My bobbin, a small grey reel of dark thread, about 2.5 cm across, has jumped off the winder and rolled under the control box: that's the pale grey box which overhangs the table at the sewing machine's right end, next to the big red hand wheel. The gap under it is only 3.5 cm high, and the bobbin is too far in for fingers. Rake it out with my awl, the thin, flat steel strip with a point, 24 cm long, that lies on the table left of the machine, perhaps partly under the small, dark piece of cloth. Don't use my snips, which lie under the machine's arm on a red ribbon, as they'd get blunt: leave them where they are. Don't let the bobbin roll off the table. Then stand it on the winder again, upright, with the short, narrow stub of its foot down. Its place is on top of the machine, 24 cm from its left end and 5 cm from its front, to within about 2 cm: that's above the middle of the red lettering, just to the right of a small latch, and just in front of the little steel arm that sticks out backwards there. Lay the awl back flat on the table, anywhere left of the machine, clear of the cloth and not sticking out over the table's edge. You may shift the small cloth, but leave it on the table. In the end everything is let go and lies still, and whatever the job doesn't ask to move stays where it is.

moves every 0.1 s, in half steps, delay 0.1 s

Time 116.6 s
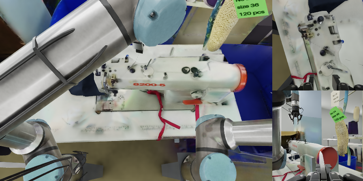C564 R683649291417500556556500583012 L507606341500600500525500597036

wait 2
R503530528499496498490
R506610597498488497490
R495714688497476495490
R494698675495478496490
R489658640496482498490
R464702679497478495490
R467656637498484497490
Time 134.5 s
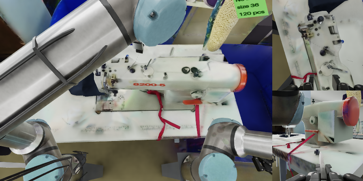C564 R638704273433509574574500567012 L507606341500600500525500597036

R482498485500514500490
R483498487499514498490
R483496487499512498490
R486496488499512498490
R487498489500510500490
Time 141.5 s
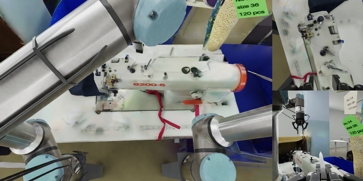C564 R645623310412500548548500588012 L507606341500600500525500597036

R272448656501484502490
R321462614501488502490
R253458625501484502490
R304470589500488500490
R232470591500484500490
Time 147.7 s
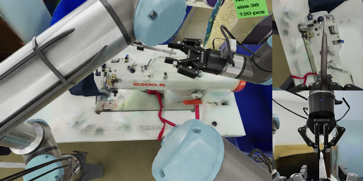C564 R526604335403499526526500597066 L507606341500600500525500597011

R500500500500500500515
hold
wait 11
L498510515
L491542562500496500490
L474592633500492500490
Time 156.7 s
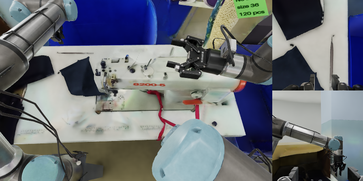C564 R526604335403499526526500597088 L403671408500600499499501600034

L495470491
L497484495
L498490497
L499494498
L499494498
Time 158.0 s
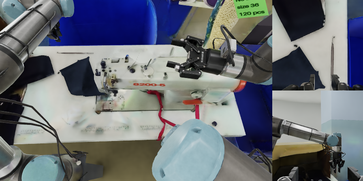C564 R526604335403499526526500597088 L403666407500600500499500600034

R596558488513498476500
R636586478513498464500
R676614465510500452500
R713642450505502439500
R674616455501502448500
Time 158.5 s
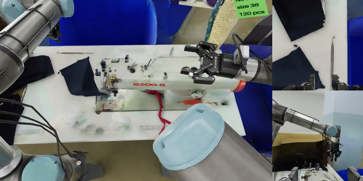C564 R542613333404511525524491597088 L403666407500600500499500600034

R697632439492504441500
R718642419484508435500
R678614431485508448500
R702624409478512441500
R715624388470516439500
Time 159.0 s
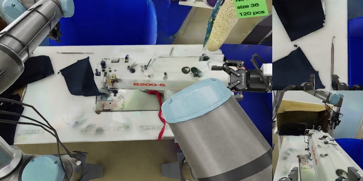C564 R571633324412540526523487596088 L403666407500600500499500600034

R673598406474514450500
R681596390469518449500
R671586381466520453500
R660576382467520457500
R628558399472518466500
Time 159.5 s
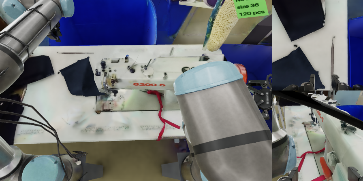C564 R599649309429566525528494596088 L403666407500600500499500600034

R587538428481512476500
R550522455487508487500
R526510477493504493500
R512504488
R506502494
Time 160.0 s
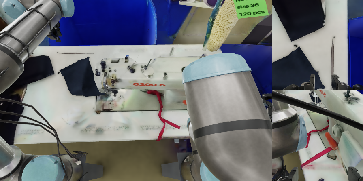C564 R612654298439576522533500594088 L403666407500600500499500600034

R503502498
hold
hold
hold
hold
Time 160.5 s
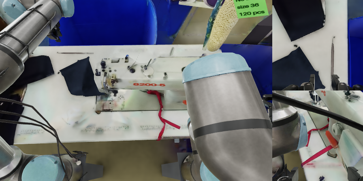C564 R613655298440577521534500594088 L403666407500600500499500600034

R501504502501498502500
R507522503501488506500
R514548508500476512500
R520580514500462519500
R521614520501448525500
R518644526501438532500
R507670531501430537500
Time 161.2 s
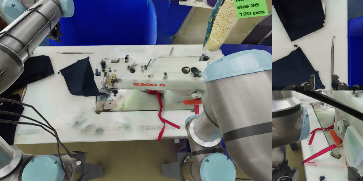C564 R615663299432572513520502598088 L403666407500600500499500600034

R492688533501426539500
R477694531501428539500
R466686525500434538500
R462662518501444532500
R465624512498458524500
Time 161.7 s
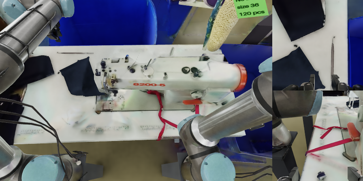C564 R613693304419556483481502598088 L403666407500600500499500600034

R474582507500472516500
R484548505499484510500
R492526502500490504500
R497512502
R498506501
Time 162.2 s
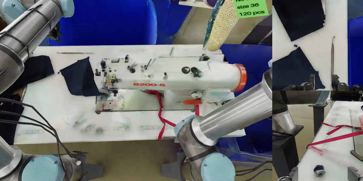C564 R610702305418550474470500595088 L403666407500600500499500600034

hold
hold
hold
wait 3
R498504497500498500460
R495508496500494500460
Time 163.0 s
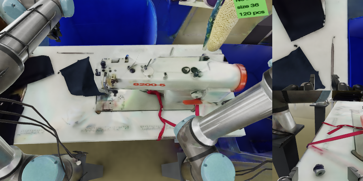C564 R610703305418550472468500595088 L403666407500600500499500600034

R491512494500492500460
R489514493500490500490
R489514493500490500467
R489514493500490500481
R490512495500490500494
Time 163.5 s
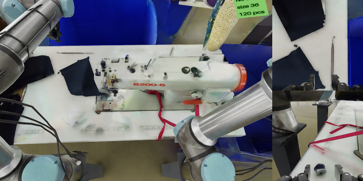C564 R609705304419550469464500593048 L403666407500600500499500600034

R490512495498490501495
R491510494498492501500
R492510495498492501500
R492508495500494500500
R493508497
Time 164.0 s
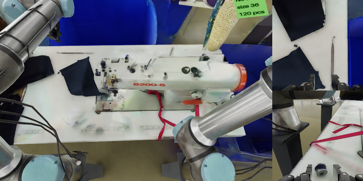C564 R608706303421550465460500592042 L403666407500600500499500600034

R493506497501496502500
R495506496
R495506496
R495506496500496500500
R493506497
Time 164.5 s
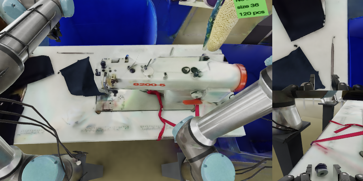C564 R607707303421550464458500591042 L403666407500600500499500600034

R492508495
R492508495
R492508495500496500500
R493506497
R495504496500496500460
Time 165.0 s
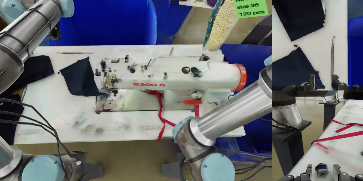C564 R607708302422550463457500590042 L403666407500600500499500600034

R496504498498498501460
R496502498498498501460
hold
R499500498500500500471
R500500500500500500476
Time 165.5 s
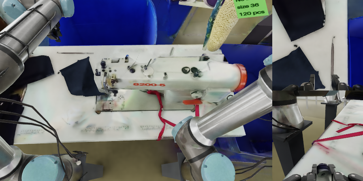C564 R606709302422550461455500590025 L403666407500600500499500600034

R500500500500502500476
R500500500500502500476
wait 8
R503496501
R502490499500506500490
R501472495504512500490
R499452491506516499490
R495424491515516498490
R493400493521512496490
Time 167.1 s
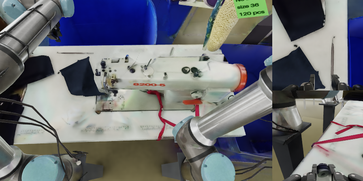C564 R606706301421550465459499591024 L403666407500600500499500600034

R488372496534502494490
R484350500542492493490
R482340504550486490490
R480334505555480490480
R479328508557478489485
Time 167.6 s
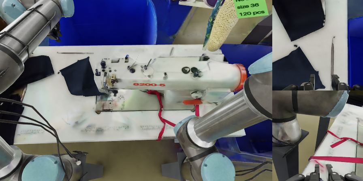C564 R604687301422557474458485590013 L403666407500600500499500600034

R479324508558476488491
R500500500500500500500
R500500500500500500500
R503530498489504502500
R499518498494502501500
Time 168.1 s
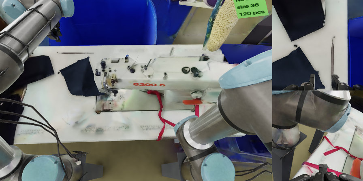C564 R603673302426564479452472583000 L403666407500600500499500600034

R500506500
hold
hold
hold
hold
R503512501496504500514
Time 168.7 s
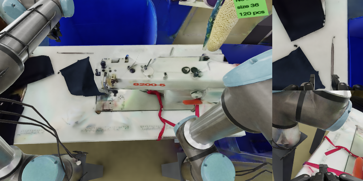C564 R603675301425563478452473584000 L403666407500600500499500600034

R504522500492508502512
R504524500492510502512
R504532500489512505539
R504536500487514506527
R506542499487516506526
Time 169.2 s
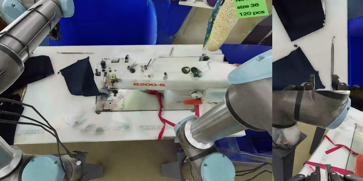C564 R603677301424561478456475586013 L403666407500600500499500600034

R506546499485516507527
R506546499485516507514
R506546499484516505516
R507546500484516505515
R507546500483516506515
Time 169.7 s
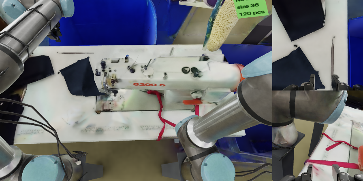C564 R604684301421557480463481591039 L403666407500600500499500600034

R507546500483518506515
R507546500485516507500
R504542500487516506500
R504538500487514506500
R504536500489512505500
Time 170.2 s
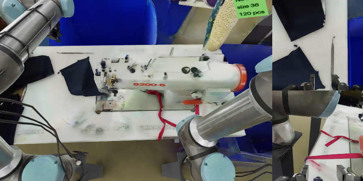C564 R605691301417553482472488595054 L403666407500600500499500600034

R504532500489512505500
R504530500490510503500
R504526500490510503500
R504524500490510503500
R503522501492508502500
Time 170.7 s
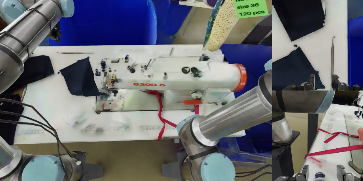C564 R606696301415551484477493597054 L403666407500600500499500600034

R502520499492508502500
R502518499494506501500
R502516499495506503500
R502514499495506503500
R502514499497506502500
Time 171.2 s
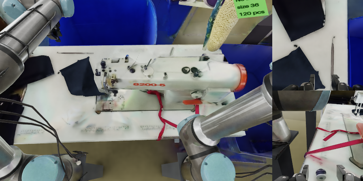C564 R606698301414549485481496598054 L403666407500600500499500600034

R503512501497506502500
R503512501
R503510501
R502510499497504502500
R500508500
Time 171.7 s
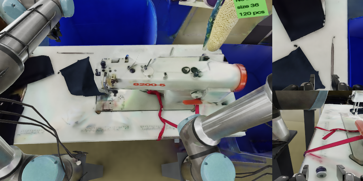C564 R607700301413548486483498599054 L403666407500600500499500600034

R500508500
R500508500497504502500
R502508499
R502508499
R502508499496504500500
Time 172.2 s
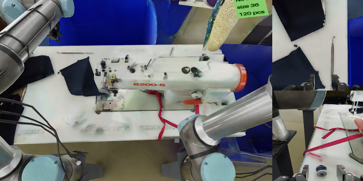C564 R607702301413547487485499599054 L403666407500600500499500600034

R503508501
R503508501
R501506502
hold
hold
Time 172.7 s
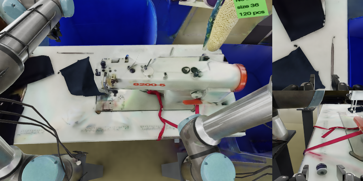C564 R607703301413547487486501599054 L403666407500600500499500600034

hold
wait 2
R497504499500500500482
R493508497500498500482
R491512496500496500482
R488514496
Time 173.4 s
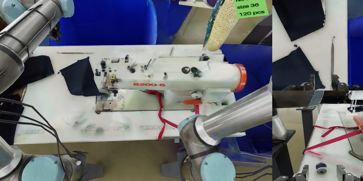C564 R607703302413547487486501599048 L403666407500600500499500600034

R488514496500494500494
R489514497501494502500
R489512497501494502500
R490512499501494502500
R490510499
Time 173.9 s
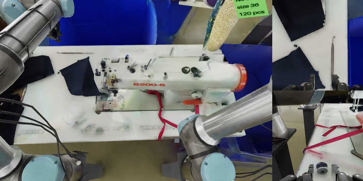C564 R605705301413547485484501599036 L403666407500600500499500600034

R492510498
R492508498500496500500
R492508498
R492506498
R493506497500496500500
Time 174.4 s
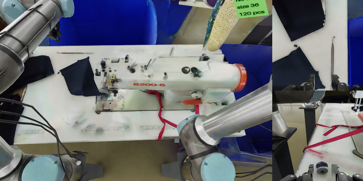C564 R604707301413547484482501598036 L403666407500600500499500600034

R493506497
R493506497
R493506497500496500500
R495506499
R495506499
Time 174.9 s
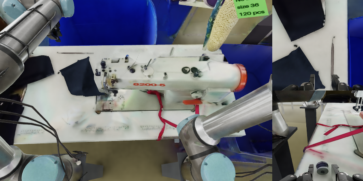C564 R603708301413547483481501598036 L403666407500600500499500600034

R495508499500496500500
R495506499
R495504499
R496502498
hold
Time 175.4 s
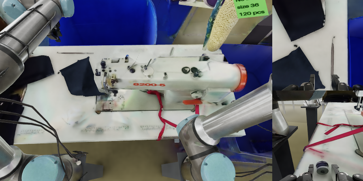C564 R603709301414547482480501598036 L403666407500600500499500600034

hold
hold
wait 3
R500500500500500500464
R498498501500500500464
R498498501500500500464
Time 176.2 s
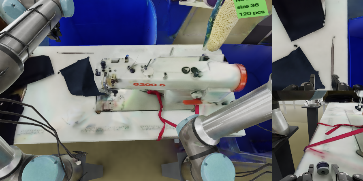C564 R602709300414547481479501598036 L403666407500600500499500600034

hold
R498498501500500500477
R500498500500500500478
R501500502500500500478
R500500500500500500478
hold
R502496499
R502490499500502500490
R501470497502504499490
R499452498504504500490
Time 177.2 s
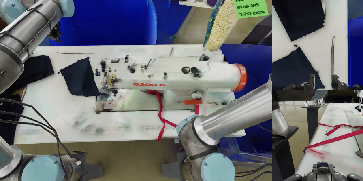C564 R602708300414547481479501598022 L403666407500600500499500600034

R496422498512500497490
R492396498521494496490
R488372500530486496490
R487356501538478493490
R484342505544470492490
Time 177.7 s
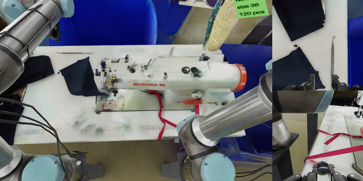C564 R601696300414549483477493597022 L403666407500600500499500600034

R483332506549466491490
R481326507552462489490
R481322507553462491490
R476322510552460489490
R472324515552460489490
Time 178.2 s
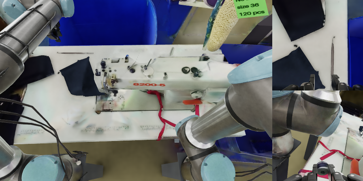C564 R599671301420557482460471587022 L403666407500600500499500600034

R460334527552458489490
R450344540552456489490
R433358559549454489490
R421370574549452489490
R414380583547452488490
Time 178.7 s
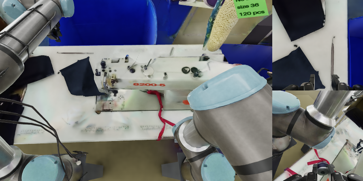C564 R593646306427566482441453566022 L403666407500600500499500600034

R412388586544454487490
R409390588544454487490
R406392592544452487490
R410398587542454488490
R416404584540456489490
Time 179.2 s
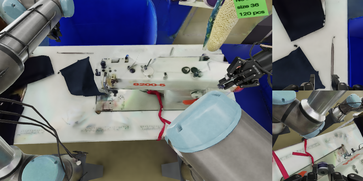C564 R580629320437575482425446537022 L403666407500600500499500600034

R431422568533466492490
R446438554526474493490
R465460535517482497490
R480476521511490498490
R491488512506494499490
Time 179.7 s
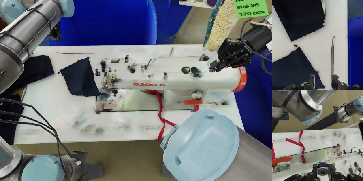C564 R570618329443580484418445515022 L403666407500600500499500600034

R497494507
R500498504
hold
hold
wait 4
R497504502502498499490
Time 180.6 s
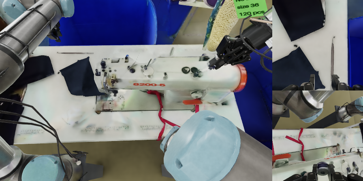C564 R569617330444581485418445512022 L403666407500600500499500600034

R487514510507494496490
R473528521515484493490
R455544534526474489490
R437556546536464485490
R416568554546454484490
R395574559555446483490
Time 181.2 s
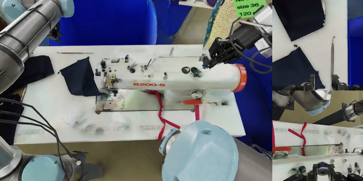C564 R565622334448585488415448499022 L403666407500600500499500600034

R375574560562440483490
R358572556567436483490
R345564545571432485490
R338556533570432488490
R337546520566434490490
